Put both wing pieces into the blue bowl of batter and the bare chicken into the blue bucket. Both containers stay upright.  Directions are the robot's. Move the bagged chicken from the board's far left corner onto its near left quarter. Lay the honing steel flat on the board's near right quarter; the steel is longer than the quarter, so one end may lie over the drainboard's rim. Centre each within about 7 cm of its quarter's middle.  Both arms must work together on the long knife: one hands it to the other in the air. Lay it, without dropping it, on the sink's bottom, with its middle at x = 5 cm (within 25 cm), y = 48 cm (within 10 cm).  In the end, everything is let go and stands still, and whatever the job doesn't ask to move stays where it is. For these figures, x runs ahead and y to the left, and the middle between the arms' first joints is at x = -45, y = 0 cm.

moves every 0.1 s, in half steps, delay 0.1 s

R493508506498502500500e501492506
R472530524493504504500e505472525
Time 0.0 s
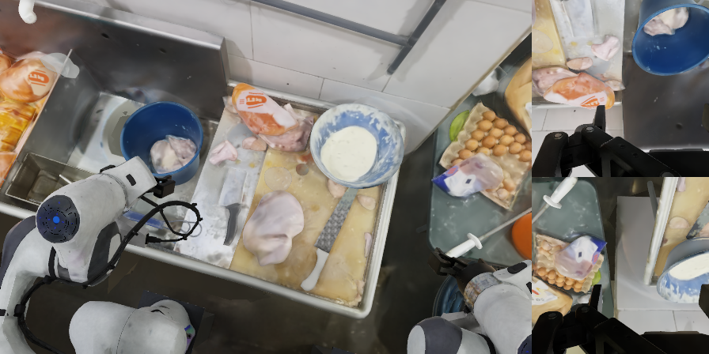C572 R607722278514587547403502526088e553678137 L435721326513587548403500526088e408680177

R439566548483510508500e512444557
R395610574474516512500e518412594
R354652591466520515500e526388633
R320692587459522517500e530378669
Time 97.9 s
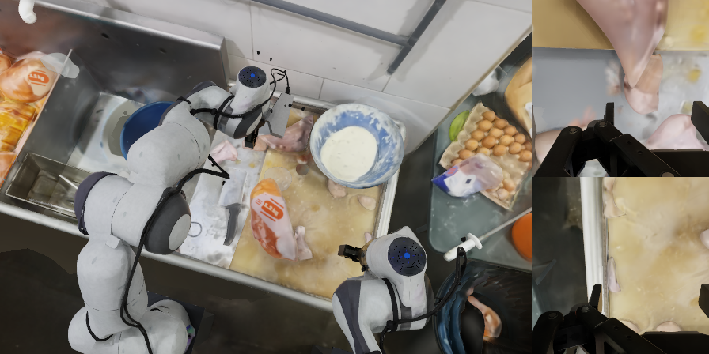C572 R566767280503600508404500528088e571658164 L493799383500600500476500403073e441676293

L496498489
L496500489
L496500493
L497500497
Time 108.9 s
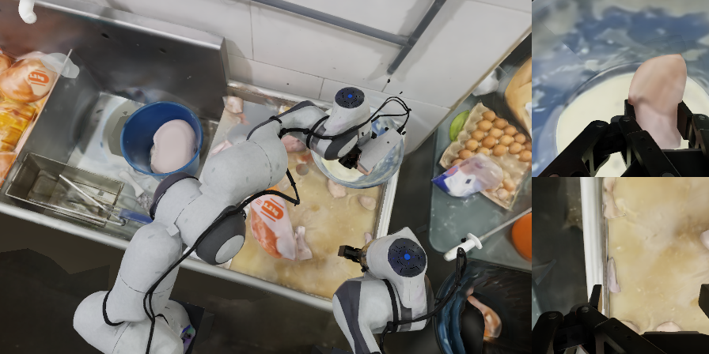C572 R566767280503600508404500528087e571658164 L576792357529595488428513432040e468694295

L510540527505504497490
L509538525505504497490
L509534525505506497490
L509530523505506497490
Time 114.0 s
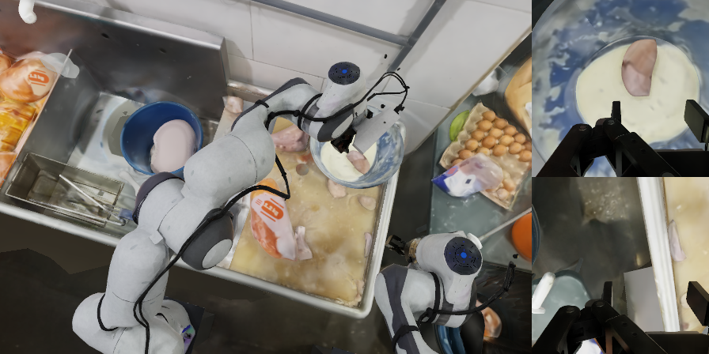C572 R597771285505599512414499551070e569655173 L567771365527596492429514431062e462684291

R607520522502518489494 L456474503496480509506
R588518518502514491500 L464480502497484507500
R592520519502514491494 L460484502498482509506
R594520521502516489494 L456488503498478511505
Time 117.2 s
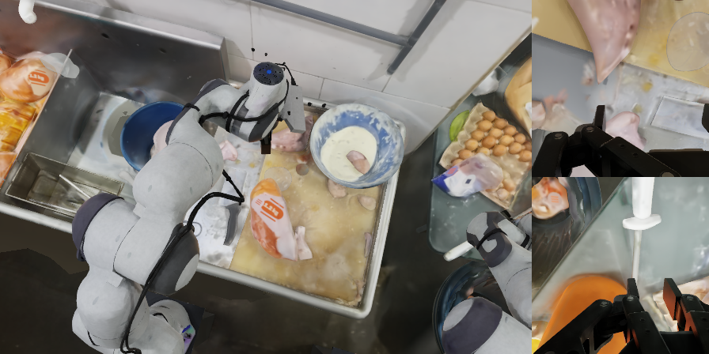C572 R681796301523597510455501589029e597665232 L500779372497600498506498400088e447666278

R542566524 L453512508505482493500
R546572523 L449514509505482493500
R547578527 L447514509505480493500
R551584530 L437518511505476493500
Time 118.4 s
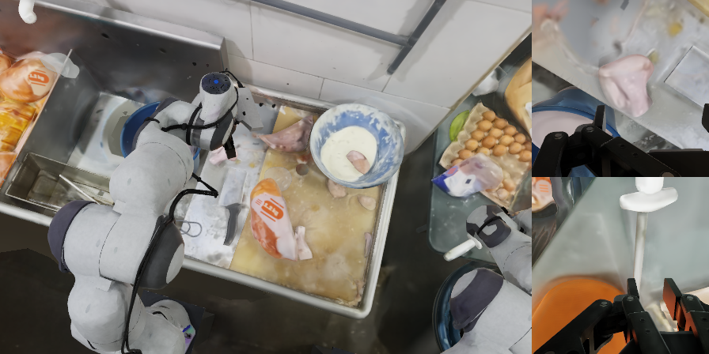C572 R691814308524597511454501589029e608680244 L470791372498600498532499405088e441664277

R501504496 L501532524505500495500
R498504498 L504532528503502495500
R496504499 L504530530503502495500
R496504499 L505530532503502495500
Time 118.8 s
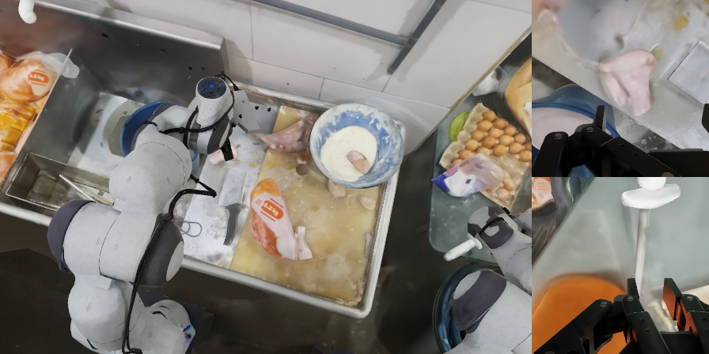C572 R692814308524596512454500589029e609680243 L468794372498600498534499406088e440664278

R496502499 L505528532503502495500
L505528532505504495500
L507524531505504495500
L509520531505504495500
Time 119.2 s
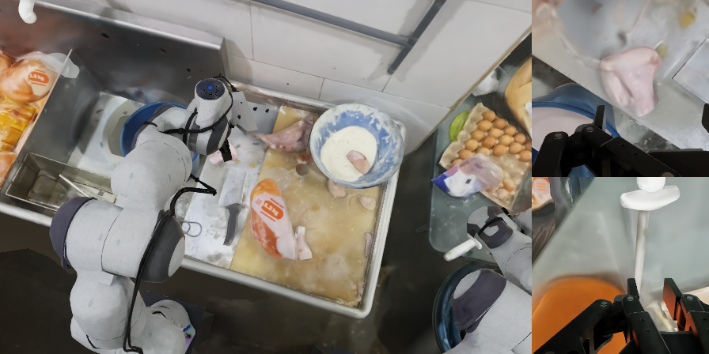C572 R692815308524596512454500589029e609680244 L467797372498600498535499406088e441665280

L510514529503506495500
L512510528503506495500
L512510528503506495500
L512510528503506495500
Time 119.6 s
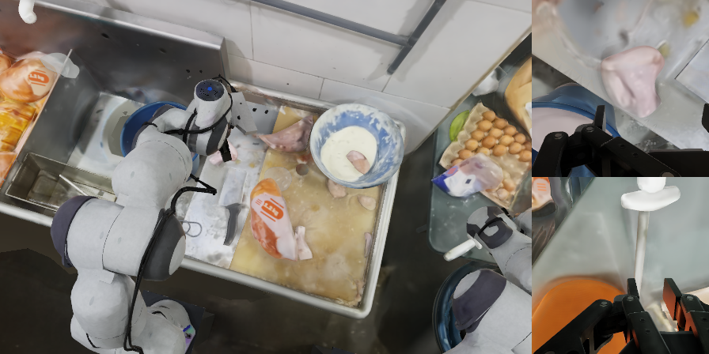C572 R692815308524596512454500589029e609680244 L467798373498600498534499406088e441666280

L512508526503504495500
L509508523
L508504517
L506502511
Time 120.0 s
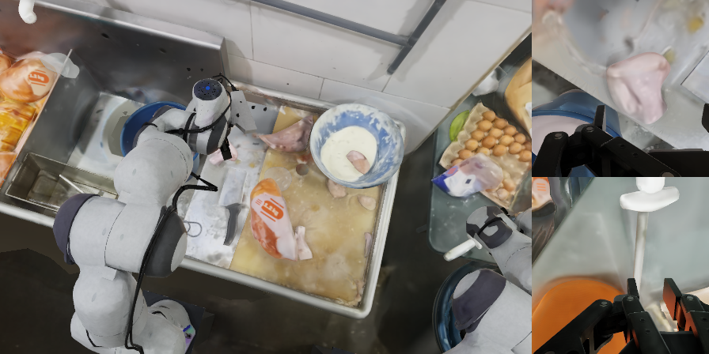C572 R691815308524596512454500589029e609680244 L467799375500600500533500406088e441667282

R502498498 L505498503
R501498496 L504496499
L501496496
L499496494
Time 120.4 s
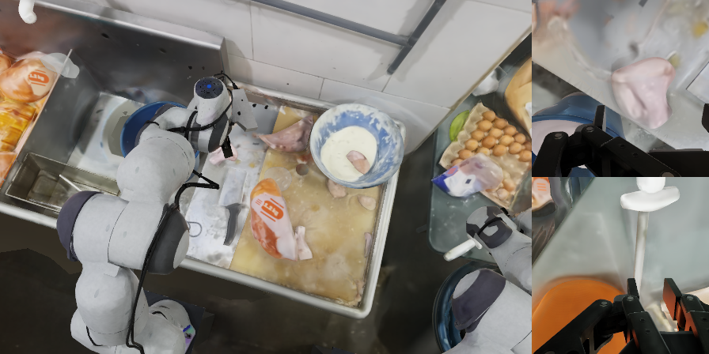C572 R692815308524596512454500589029e609680244 L468800377501600500533500405088e442668283

L499498494
L499498494
L499498494
L499498494
L499498494
L499498494
L499498494
L499498494
L499498494
L499498494
L497522495
L497548497
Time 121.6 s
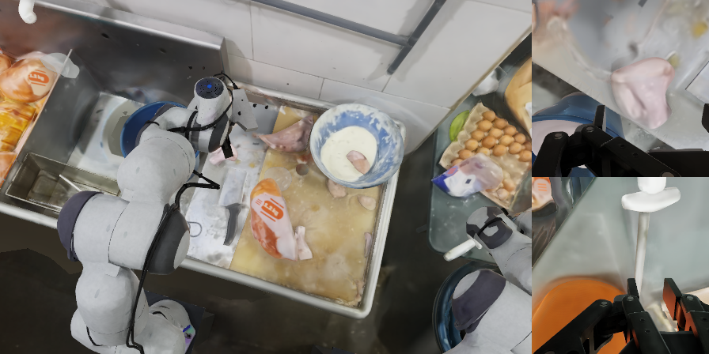C572 R691815307524596512454500589029e609680244 L468800376500600500533500405088e442668283

R507528505 L498570498
R512556508500502500500 L497588505
R512556510 L501576512
R519572512 L501570514
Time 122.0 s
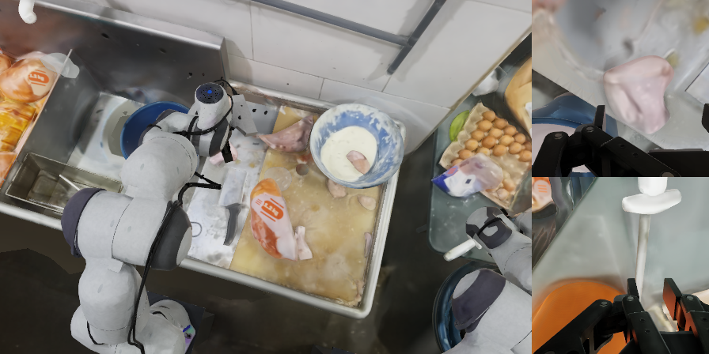C572 R691816307523597512455500589029e609680244 L467806374500600498534498406088e443669285

R525576519 L501556516
R528574525 L502546518504504499500
R528562527 L502536520504504499500
R528556525 L504532520504504499500
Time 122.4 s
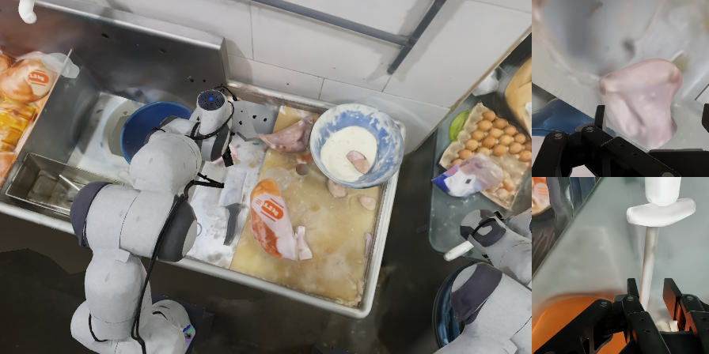C572 R692824306524597511455501589029e611685247 L467814373500600498534498406088e444673288

R527550523502502502500 L505530522506504499500
R525544521 L505530523506504499500
R525540521 L505530522
R523538520 L505528522
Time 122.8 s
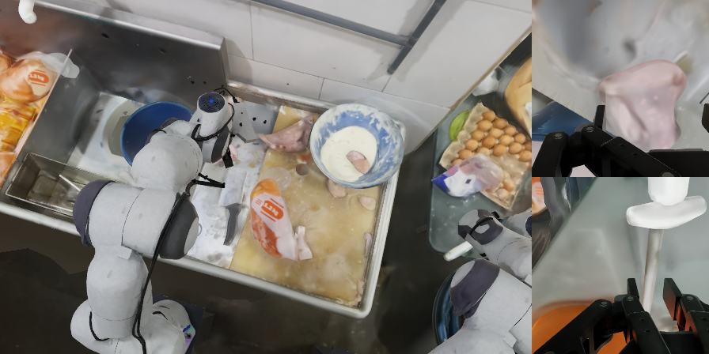C572 R693829307524597510455502589029e613690249 L467816374500600498533498406088e444674290

R521538520 L505530522
R521538520 L505530522
R518534519 L505528522
R518532519 L505526522
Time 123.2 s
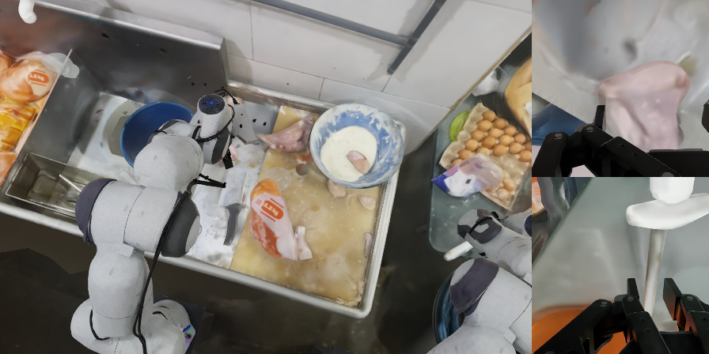C572 R694832308524597510455502590029e614691250 L467818373500600498533498406088e445675291

R518528517 L505522522
R516524517 L505520523
R516522517 L507516523
R515520515 L507516523
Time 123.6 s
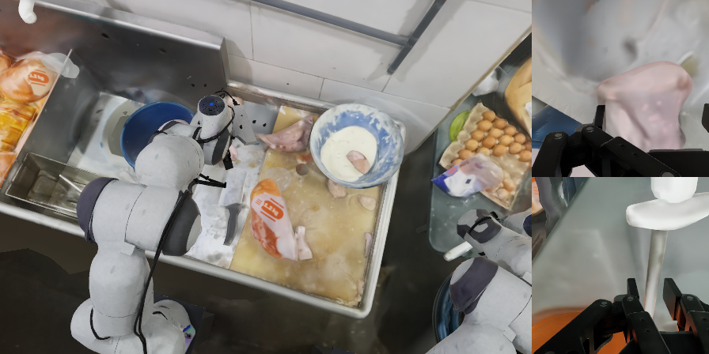C572 R694833308524597510455502589029e615693251 L466819373500600498533498406088e445675291

R515520515 L507516523
R515520515 L505516523
R513520514 L504514520
R510516510502500500470 L503512514502502500460
R505510505502500500470 L502506508500500500460
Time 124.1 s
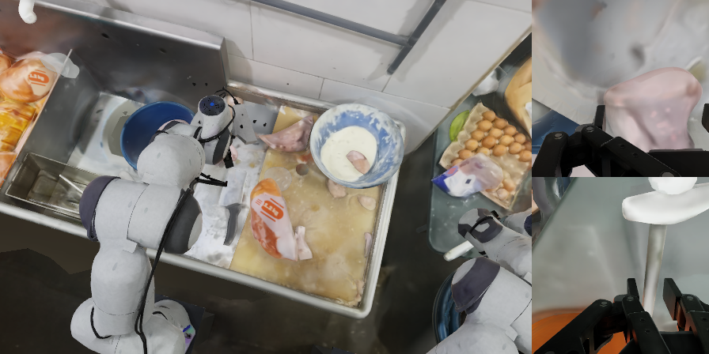C572 R695835309523597511456500590029e616695251 L467821375500600500532500405088e445677292

R501502504500500500471 L501500504500500500460
R495494497498500500485 L501498496498500500460
R495494497498500500485 L499500496498500500460
R495494497498500500485 L501500496498500500460
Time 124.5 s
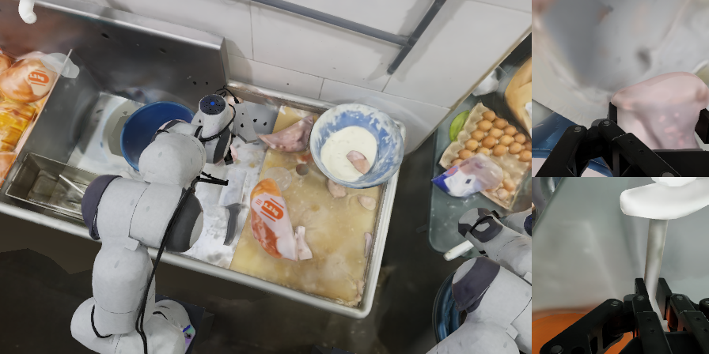C572 R696835310524596512456500590015e617696251 L467821377500600500532500405068e446677293

R495494497 L499500496498500500460
R495494497 L499500496
R495494497 L499500496
R495494497 L499500496
R495494497 L499500496
R495494497 L499500496
R495494497 L501500496
R495494497 L499500496
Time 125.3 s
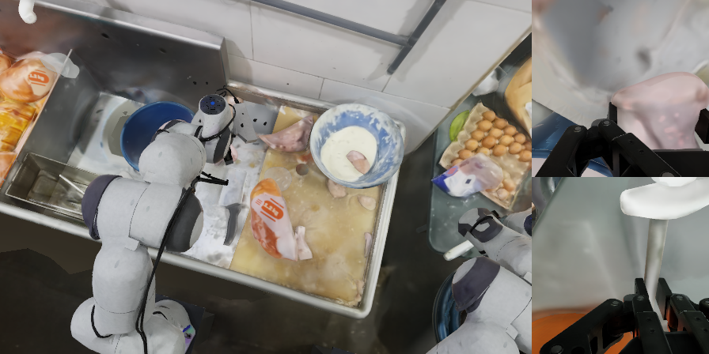C572 R696835310524596512456500590015e617696251 L467821377500600500532500405068e446678293

R495494497 L499500496
R495494497 L501500496
R495494497 L501500496
R497494497
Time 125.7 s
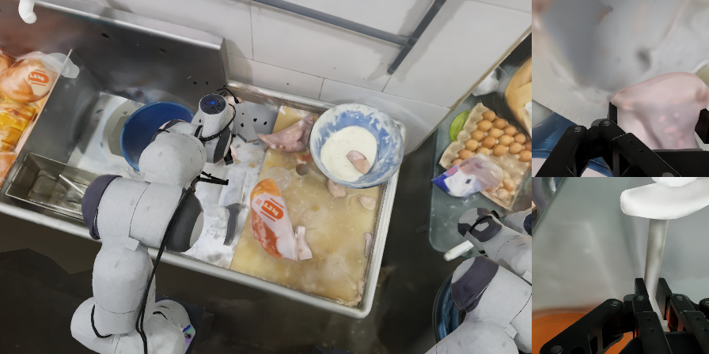C572 R696835310524596511456501590015e617696251 L467821377500600500532500405068e446678293

R497494497
R499496496
R500496498
R500496498
